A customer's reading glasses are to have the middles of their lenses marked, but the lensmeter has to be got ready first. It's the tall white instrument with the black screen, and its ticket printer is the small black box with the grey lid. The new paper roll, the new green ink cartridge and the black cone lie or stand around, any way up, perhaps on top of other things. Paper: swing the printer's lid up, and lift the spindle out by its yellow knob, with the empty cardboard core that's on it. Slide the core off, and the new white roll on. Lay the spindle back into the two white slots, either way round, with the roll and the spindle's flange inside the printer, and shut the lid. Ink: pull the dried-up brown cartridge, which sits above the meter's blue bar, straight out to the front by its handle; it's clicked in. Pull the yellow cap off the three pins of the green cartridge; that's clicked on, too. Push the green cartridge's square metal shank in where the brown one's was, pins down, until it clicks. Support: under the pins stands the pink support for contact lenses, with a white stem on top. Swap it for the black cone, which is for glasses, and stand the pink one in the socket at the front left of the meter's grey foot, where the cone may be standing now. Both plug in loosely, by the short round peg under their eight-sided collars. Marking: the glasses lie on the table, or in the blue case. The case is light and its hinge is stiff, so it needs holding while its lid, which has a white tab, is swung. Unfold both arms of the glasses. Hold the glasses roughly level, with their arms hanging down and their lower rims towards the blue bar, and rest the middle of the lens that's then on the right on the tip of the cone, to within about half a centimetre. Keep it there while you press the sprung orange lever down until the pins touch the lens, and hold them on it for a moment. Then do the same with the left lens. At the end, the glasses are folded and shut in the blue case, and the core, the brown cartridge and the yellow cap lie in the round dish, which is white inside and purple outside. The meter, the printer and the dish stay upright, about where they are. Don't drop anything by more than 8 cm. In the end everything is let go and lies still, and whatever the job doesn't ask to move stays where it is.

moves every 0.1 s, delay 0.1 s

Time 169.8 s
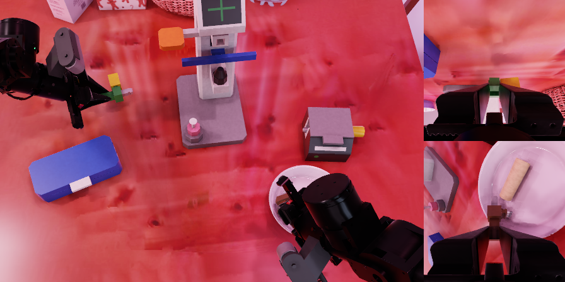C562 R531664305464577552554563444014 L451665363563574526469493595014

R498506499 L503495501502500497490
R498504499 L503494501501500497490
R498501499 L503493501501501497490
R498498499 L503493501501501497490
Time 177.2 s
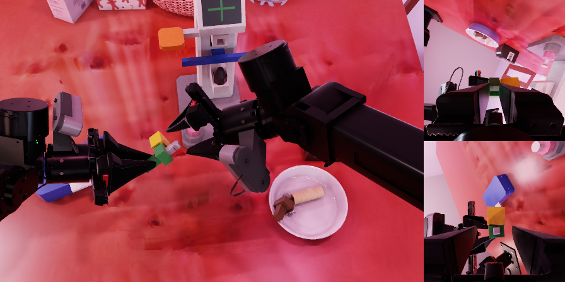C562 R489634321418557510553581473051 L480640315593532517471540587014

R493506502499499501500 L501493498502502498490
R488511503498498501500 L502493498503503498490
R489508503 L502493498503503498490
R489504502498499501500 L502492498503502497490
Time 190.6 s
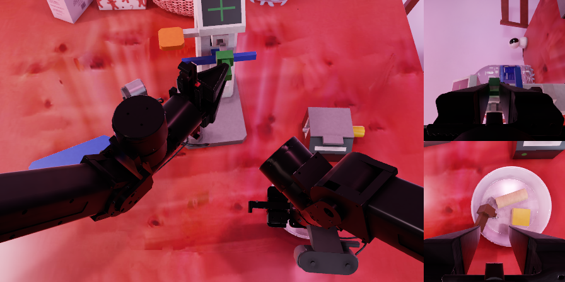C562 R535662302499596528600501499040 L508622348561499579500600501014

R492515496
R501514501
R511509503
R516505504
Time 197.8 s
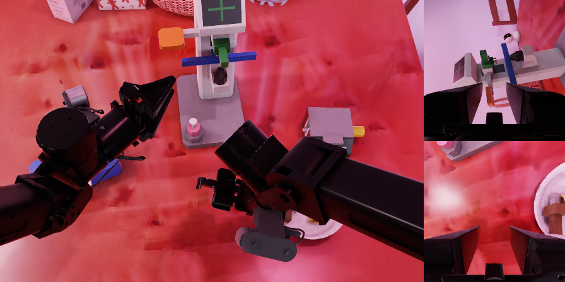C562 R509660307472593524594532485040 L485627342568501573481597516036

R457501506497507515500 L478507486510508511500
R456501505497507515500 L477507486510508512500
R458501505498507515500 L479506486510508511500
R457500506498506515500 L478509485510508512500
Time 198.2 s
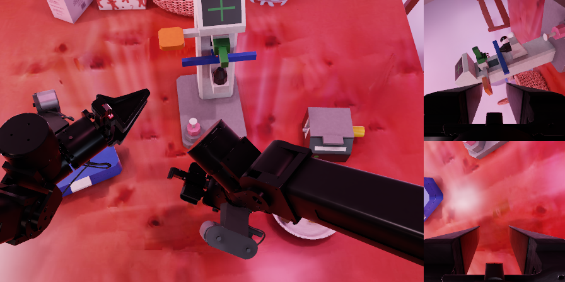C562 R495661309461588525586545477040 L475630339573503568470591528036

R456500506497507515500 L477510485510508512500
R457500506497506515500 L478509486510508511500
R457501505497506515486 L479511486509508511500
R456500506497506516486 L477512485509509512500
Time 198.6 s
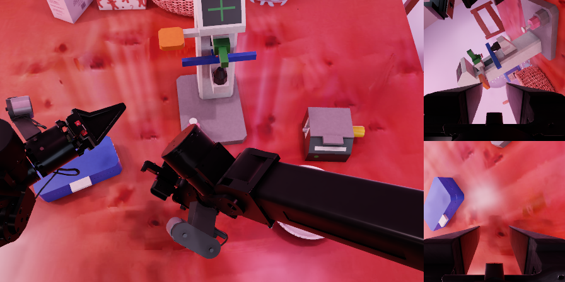C562 R481663310449582526577557471035 L465633335578506562461583540036

R458500506497506515492 L478512485509508512500
R457499505497506515500 L478512485510508512500
R455500505497507516500 L478513485510508512500
R458499505497506515500 L479512486509508511500
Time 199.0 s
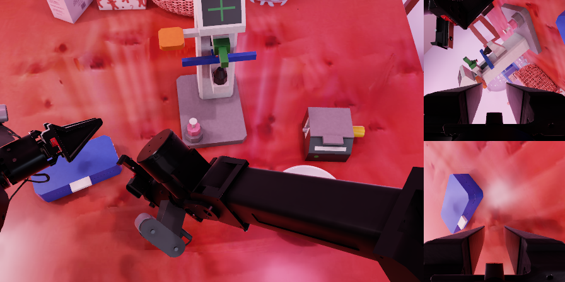C562 R467664312439574529565567464027 L455638331581511557453572551036

R458499506497507515500 L477513485510509512500
R457499507497507515500 L474513485511509513500
R463499506498506514500 L479512485509509511500
R471499505498505511500 L479514484509509511540
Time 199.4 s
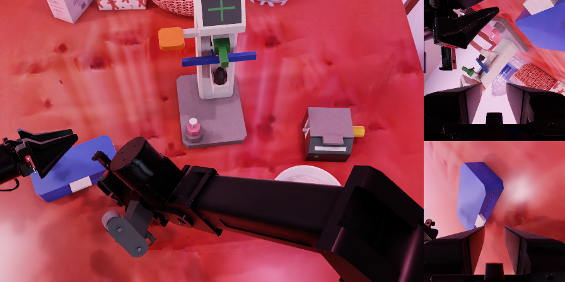C562 R453666314431565531551575458027 L444643328583518552448559562036

R475498505499504510500 L475516483510510512540
R482498505499504507500 L481513484509508510537
R489498504499502505500 L483513481510509510518
R494498503499501503500 L478514483512509511507
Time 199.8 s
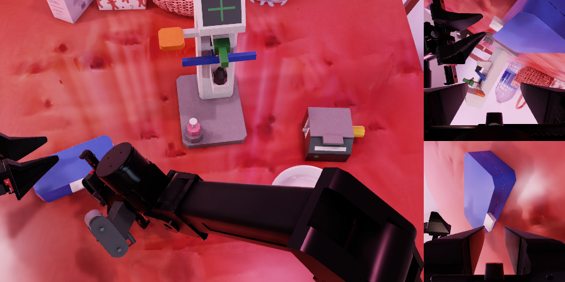C562 R447666315428561533545578456027 L435648324585525547447544572087

R495498502 L480512484509507510500
R496499502 L482512484509508510500
R496500502 L477514486510508511500
R496500502 L480514486508507509500
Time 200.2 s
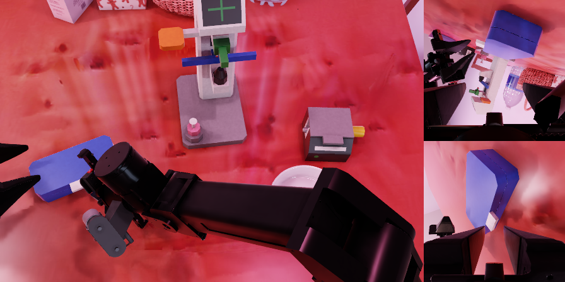C562 R447665315428560533545578456027 L424655320584531544448528581087

R496500501 L480514486508508510500
R497500501 L478515486508508510500
R497500502 L479514487507507509500
R496500501 L489515491506506508500
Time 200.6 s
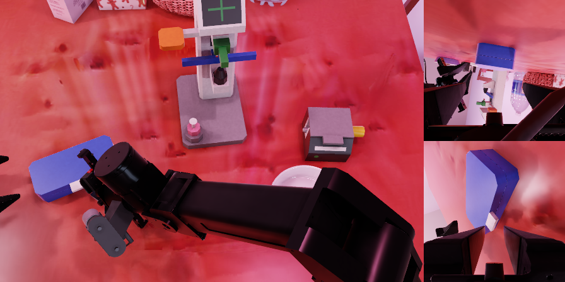C562 R447665315428560533545578456027 L414661316583539541452511587087

R496500501 L497517495506506506500
R497499502 L500517498505505505500
R497500501 L501513498503504504500
R497500501 L506508499
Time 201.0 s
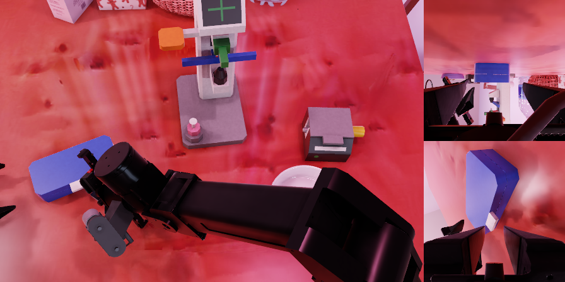C562 R447665315428560533545578456027 L412668316581544539457499590087

R496500501 L510505500
R497500502 L511503501
R497500501 L510501501498499497500
R497499502 L511501502499499497500
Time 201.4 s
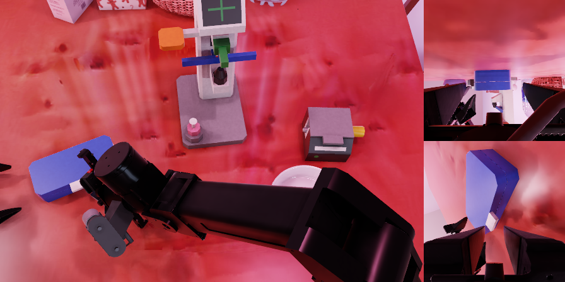C562 R447665315428560533545578456027 L414670316581545538459498591087

R497500502 L511500502499499497500
R496500501 L509498502499499497500
R497500501 L506497501499499497500
R497499502 L504496500499499497500
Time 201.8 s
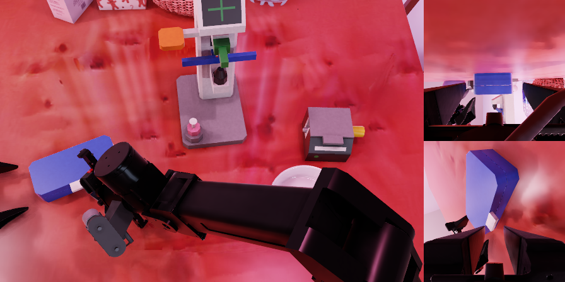C562 R447665315428560533545578456027 L416672317581545538459498591087

R497499502 L504496499499499497500
R497500501 L504496499499499497500
R497500501 L504496499499499497500
R496500501 L505496499499499496500
R496500501 L505496499499499496500
R497500501 L504496499498499497500
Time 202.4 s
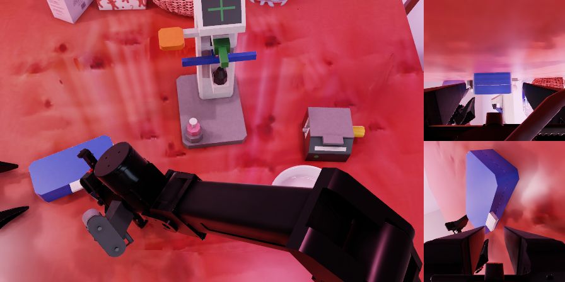C562 R447665315428560533545578456027 L416671318581544538458498591087

R497499502 L504497498498499497500
R497499502 L504497498
R496500501 L503497498
R497500501 L503497499
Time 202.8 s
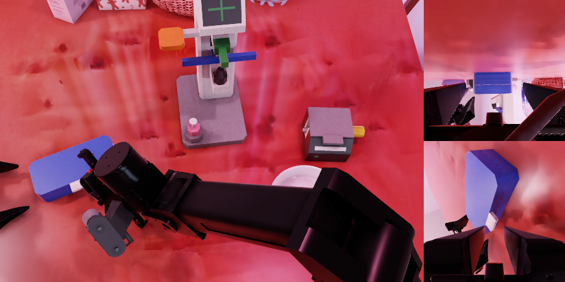C562 R447665315428560533545578456027 L416671317581544538458498591087

R497499501 L503497499
R496500501 L503497499
R496500501 L503497499
R497500502 L503497499
R497500502 L503497499
R496499501 L503497499
R496499501 L503497499
R497500501 L503498499
R497500501 L502499499
R496499502
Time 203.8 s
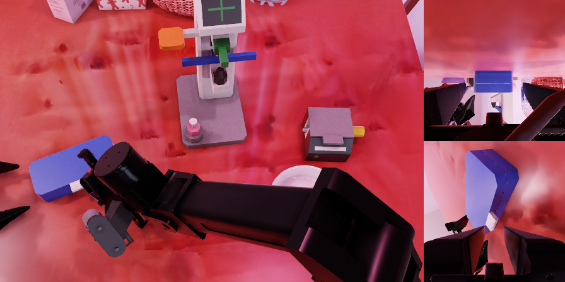C562 R447665315428560533545578456027 L417671317582543538458500591087

R496500501
R496500501
R497500501
R497499501
R497500502
R496500502
R496500501
R497499502
R497499502
R497500501
R496499501
R497500501
R497500501
R497500502
R496499502 L506503503
R497499502 L512506506
R497500501 L515509509
R497500501 L515509511501500501500
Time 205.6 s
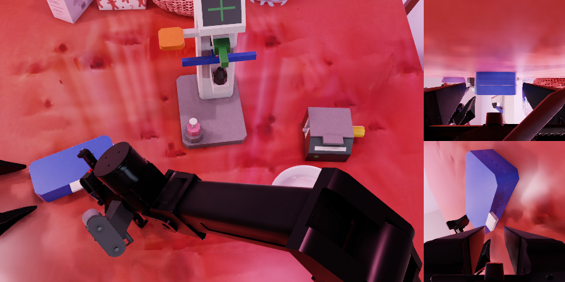C562 R447665315428560533545578456027 L421672318582543537458501591087

R497499502 L512508510
R497499501 L508506509
R497500501 L503504505501500501473
R497500502 L500502503501500501473
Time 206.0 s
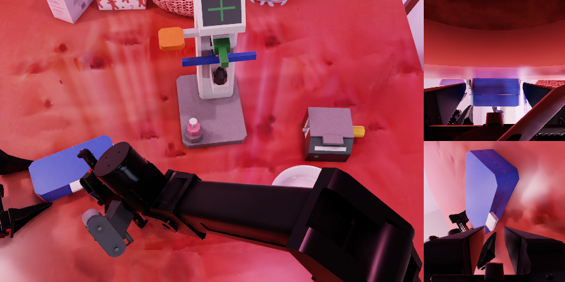C562 R447665315428560533545578456027 L425674321582543537459501591076

R497499501 L499501502501500501484
R497499501 L499501502501500501489
R497500501 L499501502501500501489
R497500502 L499501501501500501489
R492502505
R487505509
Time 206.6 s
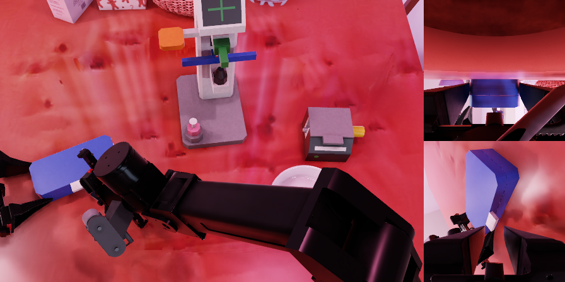C562 R446665315428560533544578456027 L425675321582543537459501591072

R486506511
R487505510
R490491508498501505500
R493480506497502507500
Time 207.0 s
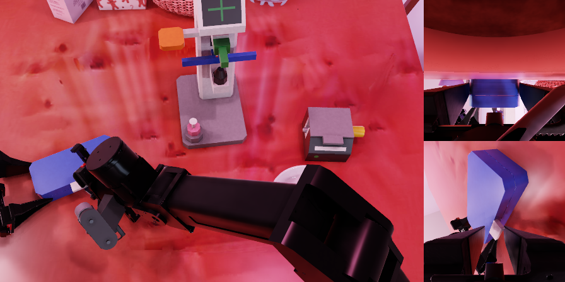C562 R443667318428561533544578455027 L425675321582543537458501591072

R492470510496503509500
R490462514496503511500
R488459519497503513500
R486460523497504513500
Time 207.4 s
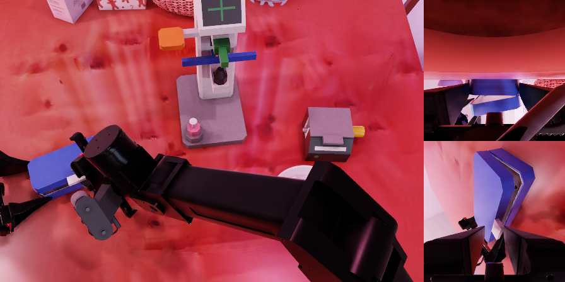C562 R442660321425558532538577449027 L425674321582543538458500591072

R486466526497504512500
R487476524497504510500
R490487519497502508500
R492491516497502507500
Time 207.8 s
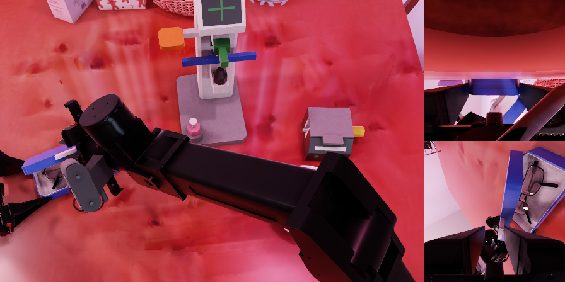C562 R438651328421552533528578445027 L425674321582543538458500591072

R492491516498502507500
R493491516499503506500
R494492513499503505500
R495494513499502505500
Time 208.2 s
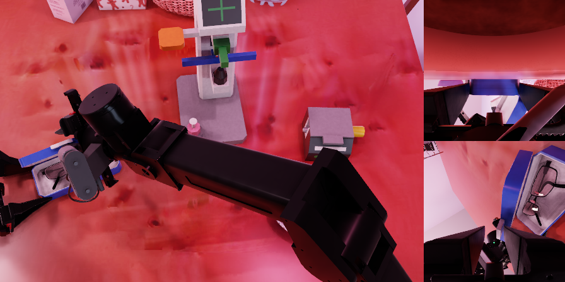C562 R436650332419550532525578442027 L425674321582543538458500591072

R494494513499502505500
R494494514499502505500
R495495513500502505500
R496496511500502504500
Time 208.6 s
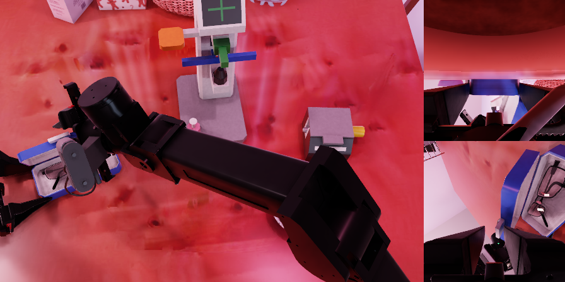C562 R435649334418548531523577440027 L425674321582543538458500591072

R497496509501502504500
R497497507501502503500
R497496507501502503500
R497496507501502503500
R497497507501502503500
R497497507501502503500
R497496507501502503500
R497496507501502503500
R497497507501502503500
R498497507501502503500
R498496507501502503500
R497496507501502503500
R497497507501502503500
R497497507501502503500
R494496512502502507500
R492496517503502509500
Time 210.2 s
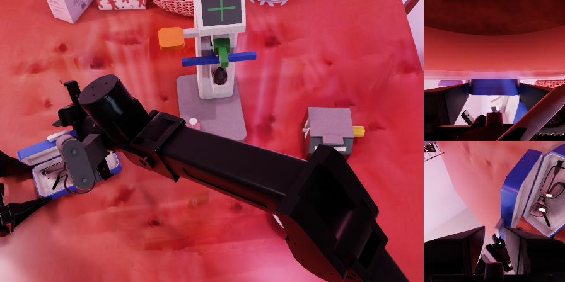C562 R435649335418547532521577440027 L425674321582543538458500591072

R492496519504502510500
R493498517503502508500
R495498512502502506500
R496499511501501505500
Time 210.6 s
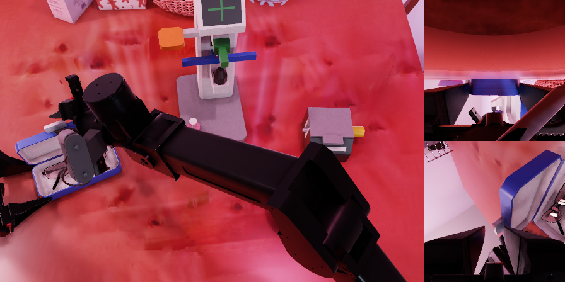C562 R433648339414540533515580443027 L425674321582543538458500591072

R496499512501501506500
R496500514502502506500
R495500515502502506500
R496501513502503505500
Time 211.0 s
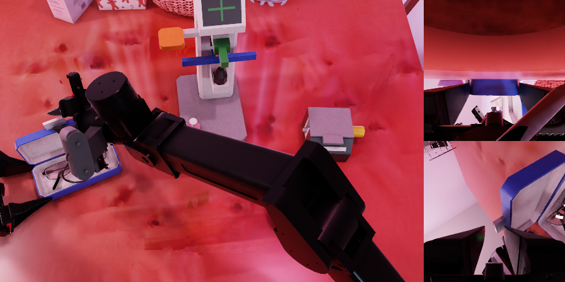C562 R431648340412536532513581443027 L425675321582543538458501591072

R499501511501503504500
R500501509501503503500
R500501509501503502500
R500501509501503502500
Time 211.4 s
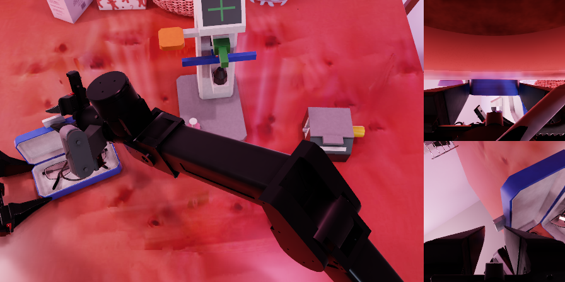C562 R431648341412534532511582444027 L425675321582543538458500591072

R501501509501503502500
R500501509501503502500
R500501509501503502500
R500501509501503502500
R501502509501503502500
R501502509501503502500
R501501508501503501500
R501502508501503501500
R502502508500503501500
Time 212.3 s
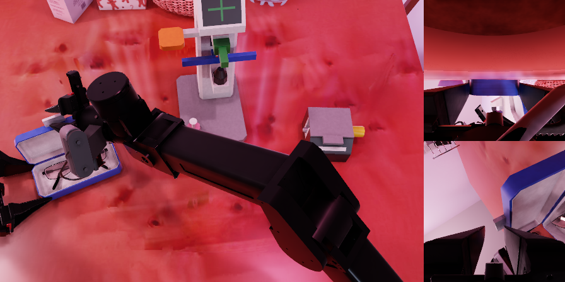C562 R431648341411533532510582444027 L425675321582543538458500591072

R502501508500503501500
R502502507
R502502508
R502502508
R502502508
R502502507
R502502508
R502502507
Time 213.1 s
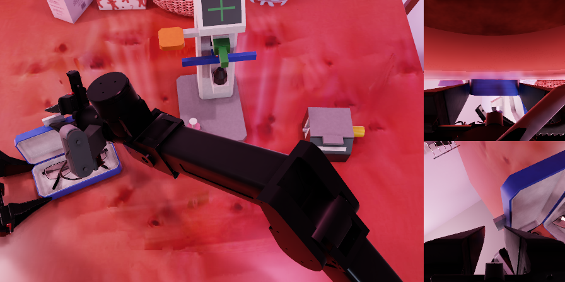C562 R430648341411533532510582444027 L425675321582543538458500591072

R502501507
R510495503 L500500500500500500516
R518488499 L500500500500500500516
R527484491504499498500 L499497502499498497512
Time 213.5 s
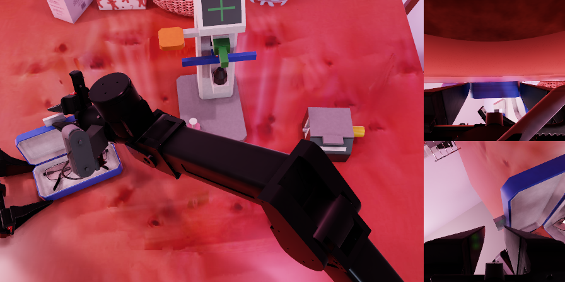C562 R434648343413534536509582444027 L426675320582545536461498592086

R529483482507494497500 L497497503498497497500
R519487483507494498500 L497497503498496497500
R520492483508492497500 L492494501498496497500
R526495480510491495500 L487491499499496497500
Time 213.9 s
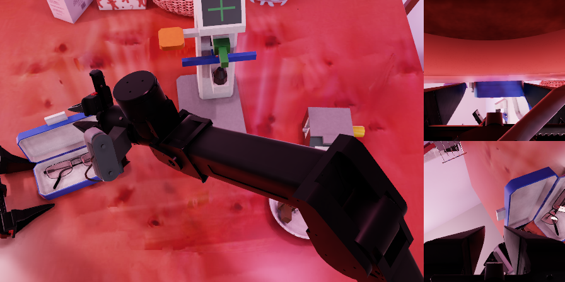C562 R444645338413535536515586451027 L426675320582545535462498592087

R530494479511490495500 L485489497499496497500
R530491479512489495500 L484483497499495495500
R530493477513489495500 L483478497498494493500
R530494477512489495500 L483476498498494493500
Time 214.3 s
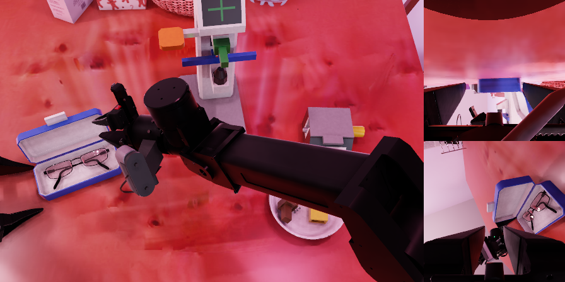C562 R457644331413538532527590464027 L420673317581547534463497593088

R530494477512489494500 L489476500496490492500
R531494478512489494500 L494477503493486490500
R531495478512489494500 L496478505492484488500
R532497477511489494483 L498479507491482487500
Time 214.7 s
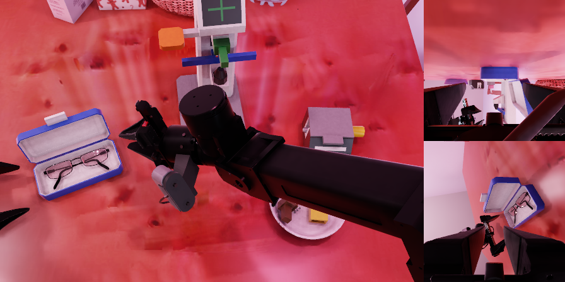C562 R470643325414541529537591481027 L418668316581547537457504590088

R532497476511489493483 L499480509491481487500
R531497476511489494490 L498481510492481487500
R531497476511489494500 L498481510493482487500
R533497476511489493500 L499480510493482486500
